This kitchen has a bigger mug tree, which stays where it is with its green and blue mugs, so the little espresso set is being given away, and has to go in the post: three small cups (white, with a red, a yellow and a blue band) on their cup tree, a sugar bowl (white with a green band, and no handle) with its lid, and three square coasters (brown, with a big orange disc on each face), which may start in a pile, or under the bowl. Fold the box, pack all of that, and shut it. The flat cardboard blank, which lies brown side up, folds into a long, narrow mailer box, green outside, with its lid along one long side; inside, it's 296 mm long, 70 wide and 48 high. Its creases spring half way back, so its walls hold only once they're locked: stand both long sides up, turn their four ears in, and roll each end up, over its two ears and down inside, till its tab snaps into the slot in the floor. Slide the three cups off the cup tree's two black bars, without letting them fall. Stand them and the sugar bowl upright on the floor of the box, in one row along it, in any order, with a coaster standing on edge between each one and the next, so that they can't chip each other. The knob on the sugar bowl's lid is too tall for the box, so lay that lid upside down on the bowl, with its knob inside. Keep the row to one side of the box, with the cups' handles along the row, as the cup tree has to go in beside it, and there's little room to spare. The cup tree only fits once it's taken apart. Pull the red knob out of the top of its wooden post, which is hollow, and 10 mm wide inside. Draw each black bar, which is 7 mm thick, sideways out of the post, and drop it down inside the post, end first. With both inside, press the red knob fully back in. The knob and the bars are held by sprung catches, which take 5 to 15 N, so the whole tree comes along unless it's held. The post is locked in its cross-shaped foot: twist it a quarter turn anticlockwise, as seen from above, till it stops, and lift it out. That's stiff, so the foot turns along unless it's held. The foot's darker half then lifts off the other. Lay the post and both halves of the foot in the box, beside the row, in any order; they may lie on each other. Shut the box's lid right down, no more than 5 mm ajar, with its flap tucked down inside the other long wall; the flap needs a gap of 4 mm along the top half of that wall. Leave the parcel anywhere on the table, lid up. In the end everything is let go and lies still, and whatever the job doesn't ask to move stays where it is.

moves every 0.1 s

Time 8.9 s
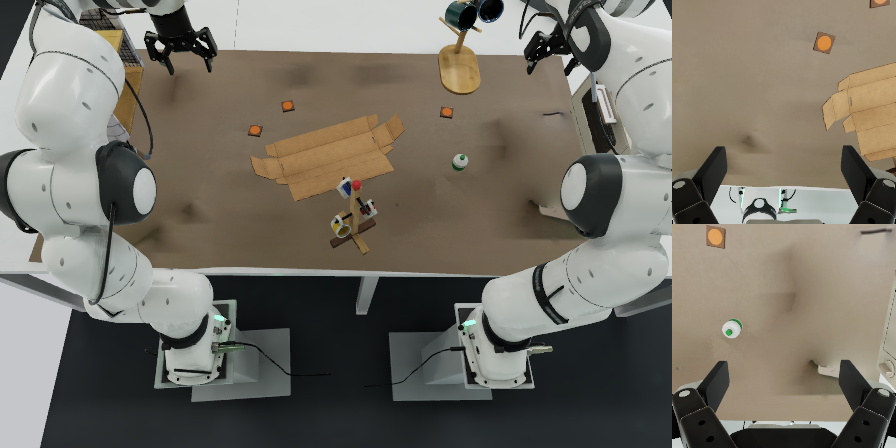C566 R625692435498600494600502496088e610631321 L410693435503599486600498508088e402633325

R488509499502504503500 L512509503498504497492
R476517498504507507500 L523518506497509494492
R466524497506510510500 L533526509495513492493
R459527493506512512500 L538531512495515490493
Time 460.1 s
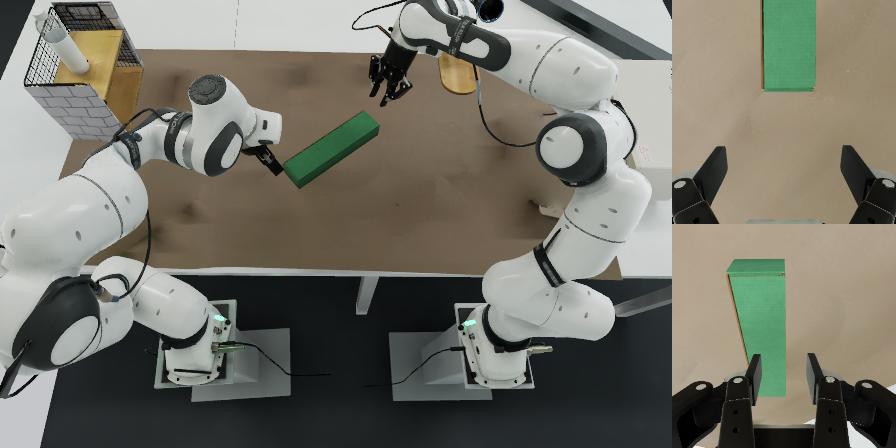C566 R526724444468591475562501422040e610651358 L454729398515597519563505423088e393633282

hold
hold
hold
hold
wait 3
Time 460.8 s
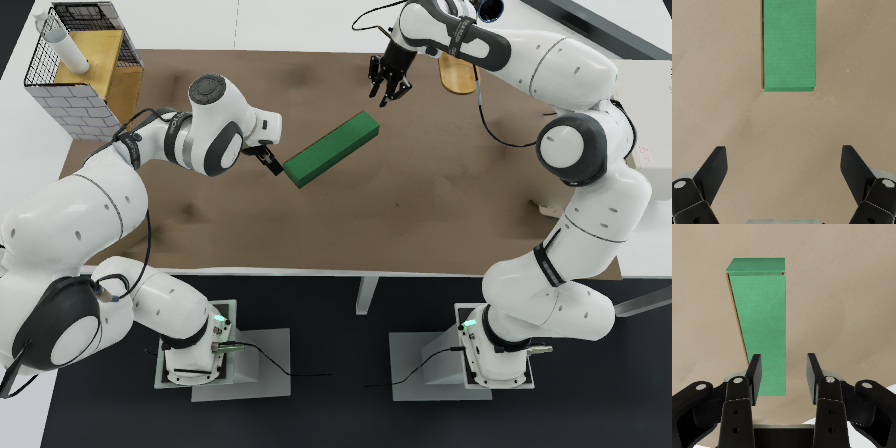C566 R526725444467591475562501422040e610651359 L454729398515597518563505423088e393633282

hold
hold
hold
hold
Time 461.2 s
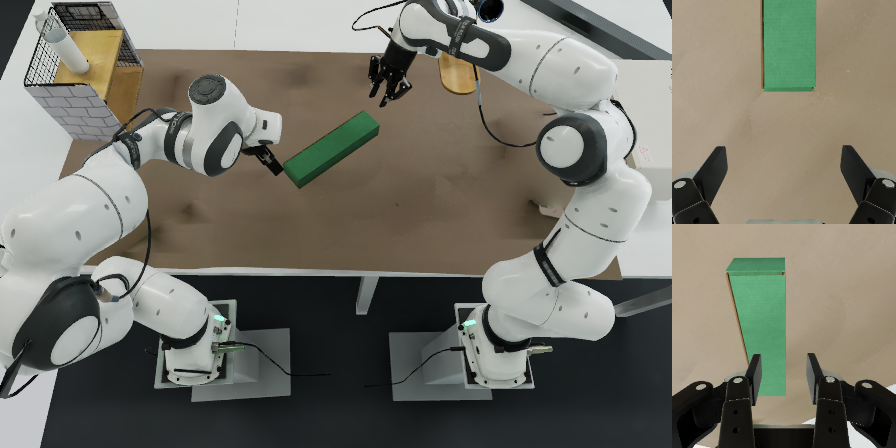C566 R526725444467591475562501422040e610651359 L454729398515597518563505423088e393633282

done
